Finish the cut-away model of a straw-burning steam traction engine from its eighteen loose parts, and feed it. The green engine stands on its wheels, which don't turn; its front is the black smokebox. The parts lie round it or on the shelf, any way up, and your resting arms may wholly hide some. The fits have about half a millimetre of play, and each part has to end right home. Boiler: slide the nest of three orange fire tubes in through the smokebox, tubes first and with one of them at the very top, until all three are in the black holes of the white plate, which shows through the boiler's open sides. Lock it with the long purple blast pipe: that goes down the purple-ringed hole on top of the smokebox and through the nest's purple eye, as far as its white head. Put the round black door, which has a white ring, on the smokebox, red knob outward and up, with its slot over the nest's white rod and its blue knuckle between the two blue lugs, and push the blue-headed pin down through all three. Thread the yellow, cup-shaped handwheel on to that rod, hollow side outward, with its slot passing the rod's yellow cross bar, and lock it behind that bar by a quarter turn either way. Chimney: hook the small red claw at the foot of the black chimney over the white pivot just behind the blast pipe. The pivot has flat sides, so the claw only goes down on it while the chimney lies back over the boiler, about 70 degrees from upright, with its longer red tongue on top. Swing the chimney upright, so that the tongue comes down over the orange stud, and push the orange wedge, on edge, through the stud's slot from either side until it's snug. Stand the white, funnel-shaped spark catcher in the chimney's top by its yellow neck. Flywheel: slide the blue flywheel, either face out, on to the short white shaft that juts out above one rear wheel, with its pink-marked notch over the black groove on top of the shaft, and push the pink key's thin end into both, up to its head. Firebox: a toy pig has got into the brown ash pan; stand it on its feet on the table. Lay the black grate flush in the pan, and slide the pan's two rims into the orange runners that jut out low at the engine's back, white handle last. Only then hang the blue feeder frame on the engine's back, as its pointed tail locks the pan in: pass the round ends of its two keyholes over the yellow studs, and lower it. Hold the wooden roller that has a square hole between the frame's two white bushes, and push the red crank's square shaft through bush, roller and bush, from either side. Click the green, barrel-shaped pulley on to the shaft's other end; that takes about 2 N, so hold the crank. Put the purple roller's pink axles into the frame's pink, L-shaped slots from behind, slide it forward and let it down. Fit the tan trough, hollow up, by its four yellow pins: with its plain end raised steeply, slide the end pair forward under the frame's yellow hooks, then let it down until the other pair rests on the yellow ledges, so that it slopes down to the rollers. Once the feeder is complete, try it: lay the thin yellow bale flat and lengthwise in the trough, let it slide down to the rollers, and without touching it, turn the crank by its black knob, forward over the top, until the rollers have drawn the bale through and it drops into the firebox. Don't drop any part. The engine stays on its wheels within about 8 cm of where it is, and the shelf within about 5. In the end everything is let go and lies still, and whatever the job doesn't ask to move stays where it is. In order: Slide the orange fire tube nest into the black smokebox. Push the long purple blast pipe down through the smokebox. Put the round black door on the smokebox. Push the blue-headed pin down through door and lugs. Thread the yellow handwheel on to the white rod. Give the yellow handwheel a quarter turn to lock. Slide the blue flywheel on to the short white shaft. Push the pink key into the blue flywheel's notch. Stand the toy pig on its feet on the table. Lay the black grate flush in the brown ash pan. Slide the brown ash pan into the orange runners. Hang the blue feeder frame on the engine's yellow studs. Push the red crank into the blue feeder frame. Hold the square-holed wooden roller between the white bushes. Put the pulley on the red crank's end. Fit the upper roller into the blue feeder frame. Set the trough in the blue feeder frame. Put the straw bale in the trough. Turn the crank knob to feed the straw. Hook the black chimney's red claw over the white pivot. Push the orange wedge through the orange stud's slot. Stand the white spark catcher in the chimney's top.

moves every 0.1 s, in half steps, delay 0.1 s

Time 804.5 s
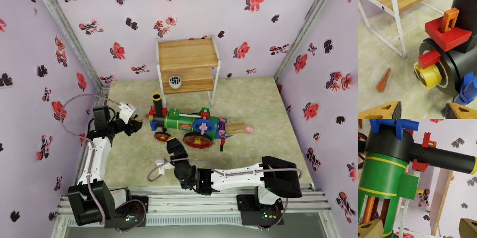C558 R492680339469508595477403501060 L451690371560550563572500431037

L476554538514518504500
L478556541511516503500
L478554541511516503500
L480554544510516501500
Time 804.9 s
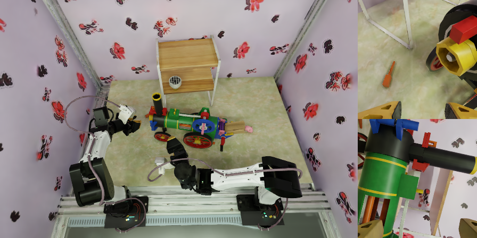C558 R492680339469508595477403501060 L446703377563551559568500427037

L480550549510514501500
L480542553513514502500
L482534560514514501500
L480532561514514501500
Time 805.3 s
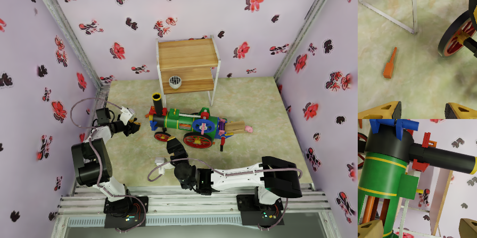C558 R492680339469508595477403501060 L443715383566552555565498424037

L481532558512514500500
L488516542512512500500
L491510536509510499500
L491506533509508499500
